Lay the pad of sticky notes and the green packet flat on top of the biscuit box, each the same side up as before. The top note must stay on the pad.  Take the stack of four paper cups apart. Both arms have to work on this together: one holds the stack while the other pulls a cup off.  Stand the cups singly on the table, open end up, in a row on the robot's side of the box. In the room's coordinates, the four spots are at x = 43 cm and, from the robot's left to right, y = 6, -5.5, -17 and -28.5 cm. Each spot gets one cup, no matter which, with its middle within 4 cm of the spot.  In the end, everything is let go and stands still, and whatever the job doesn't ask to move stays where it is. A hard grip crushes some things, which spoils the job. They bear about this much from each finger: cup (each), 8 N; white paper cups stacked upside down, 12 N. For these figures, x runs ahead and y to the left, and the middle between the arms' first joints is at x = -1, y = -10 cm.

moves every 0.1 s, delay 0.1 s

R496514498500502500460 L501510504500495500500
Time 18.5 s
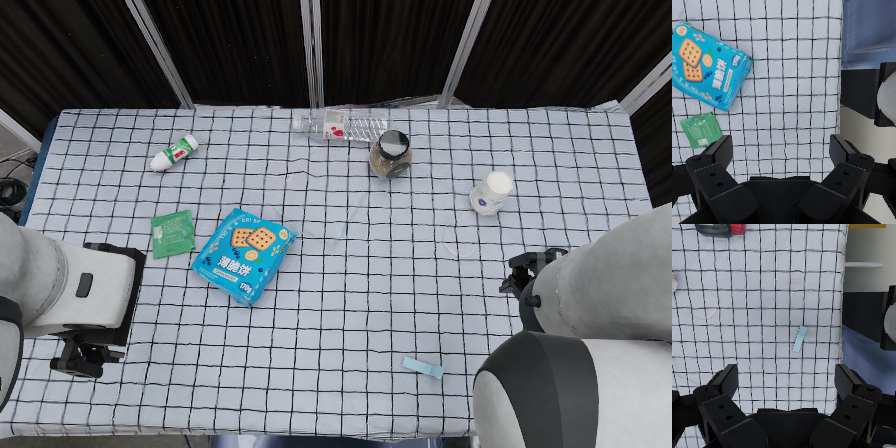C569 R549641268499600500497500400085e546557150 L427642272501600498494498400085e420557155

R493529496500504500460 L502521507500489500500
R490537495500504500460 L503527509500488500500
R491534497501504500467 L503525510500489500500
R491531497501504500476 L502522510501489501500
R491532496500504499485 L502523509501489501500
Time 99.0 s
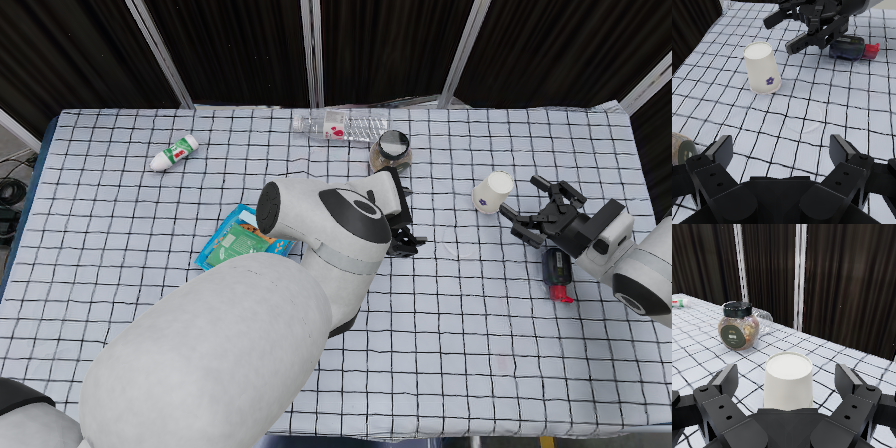C569 R582694340437521575577501564085e592582233 L533686324571567523524507403085e458571232

L533509516502495488500
L533516516501495489500
L529512517502495488500
L525511516503495489500
L516509511502497494500
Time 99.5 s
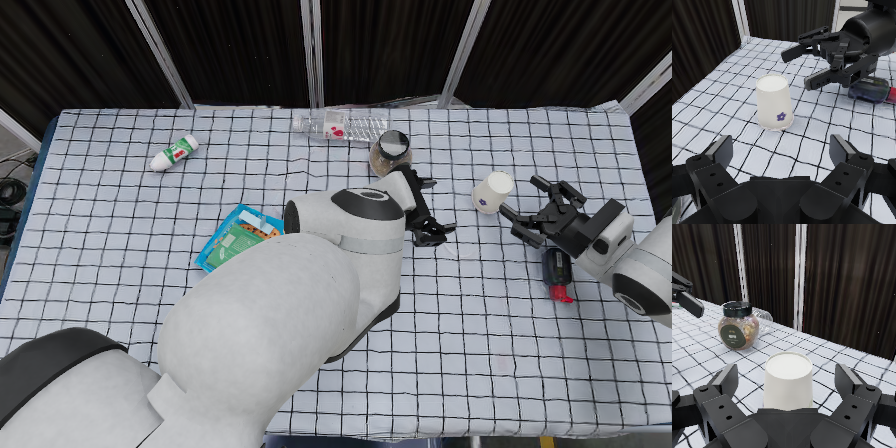C569 R582694340437521575577501564085e592582233 L548690332581550531534504406085e463580239

L515507508501498495500
L514505508501498494500
L513509507501497494500
L510509505501498496500
L509504505501499497500
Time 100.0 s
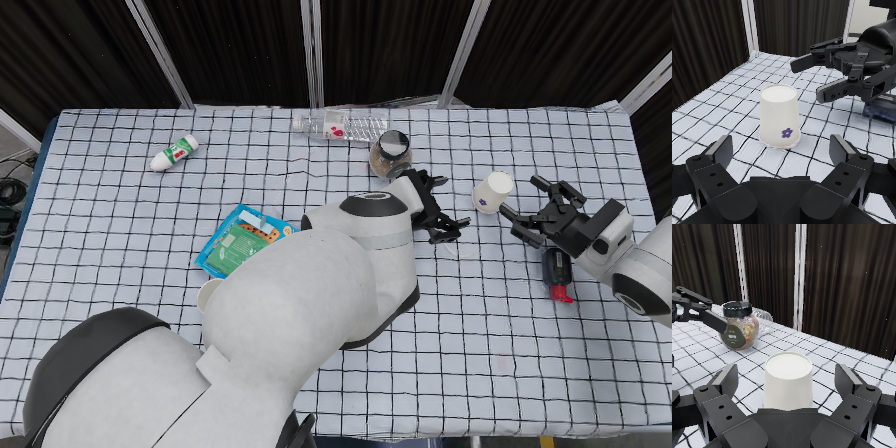C569 R582694340437521575577501564085e592582233 L555695336584540535538501408085e467588243

L507502505501499497500
L506504504
Re504501496 L505504503500499498500
Re504501496 L506502503500499498500
L506503503501499497500
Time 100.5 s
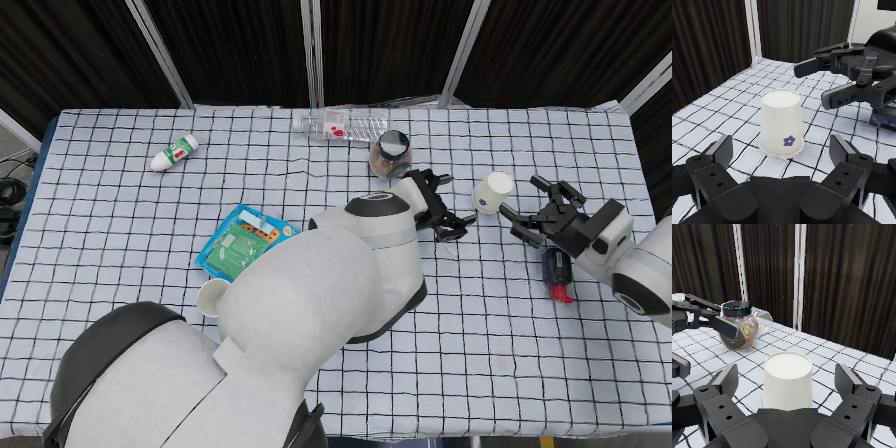C569 R582694341437521575577501564085e593583232 L559696338585536537540500408085e468592245

L504503502
L501502501
hold
hold
hold
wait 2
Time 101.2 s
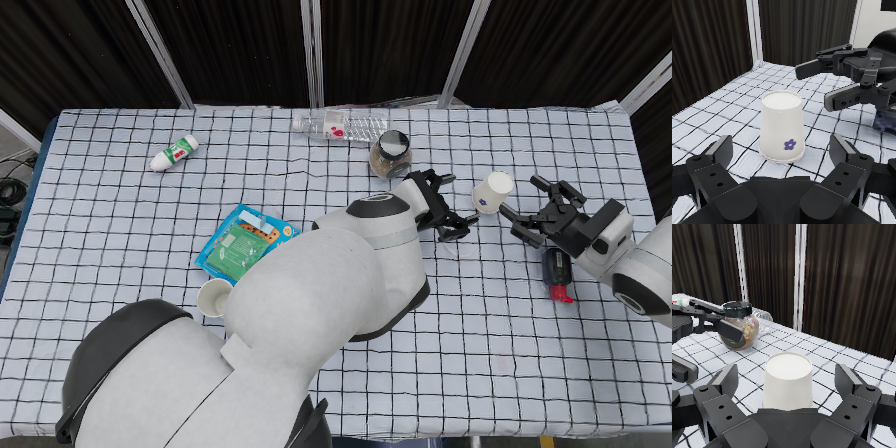C569 R582694340437521575577500564085e593583232 L560697339586534538541500409085e469594246

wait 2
R492507510
R485514521
R480517528
R481514527
R489507517
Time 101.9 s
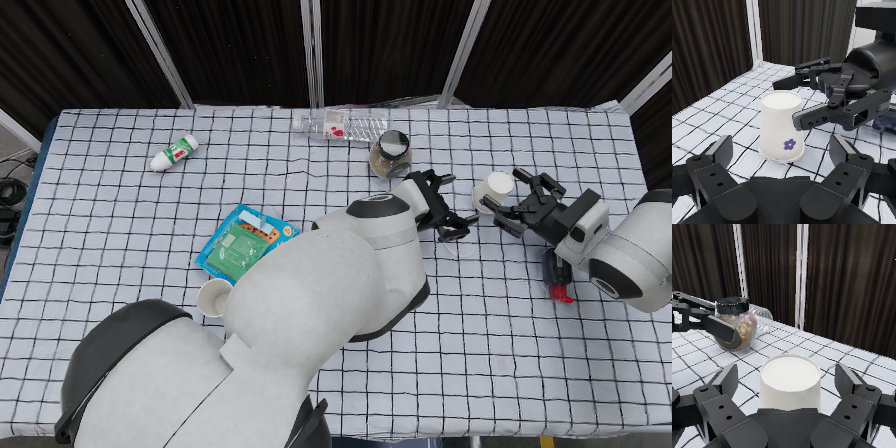C569 R576699348437521574576501565085e593588237 L560697339586534538541500409085e469593246

R495504510
R499502504
R499501503
R498501502501500499463
R499501502501500499463
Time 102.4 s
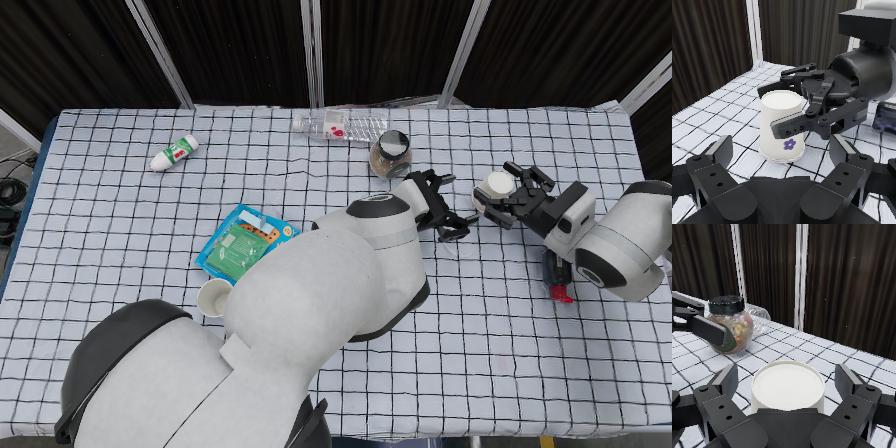C569 R573701352437521575576500565083e593591240 L560697339586534538541500409085e469593246

R500501501500501500466
R501500501500501500475
R500500500500500500484
R500500500500500500493
R500484500
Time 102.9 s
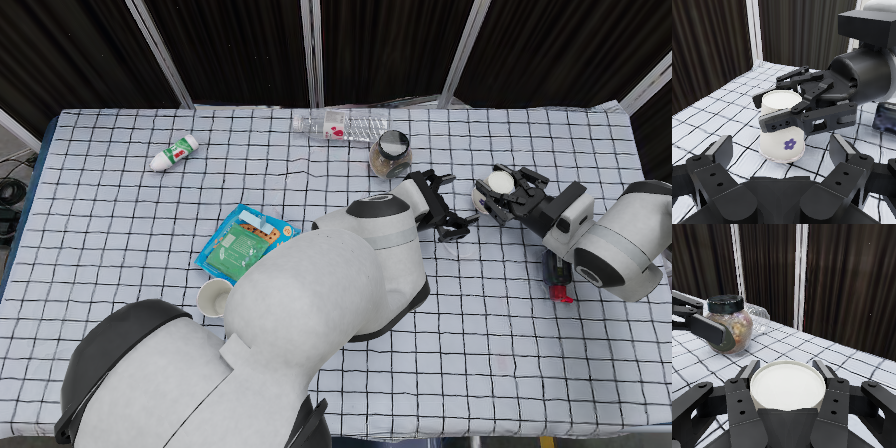C569 R573701352437521575577500564048e592590239 L560697339586534538541500409085e469593246

R500469500
R500458499
R499461498
R500482498
R500497499
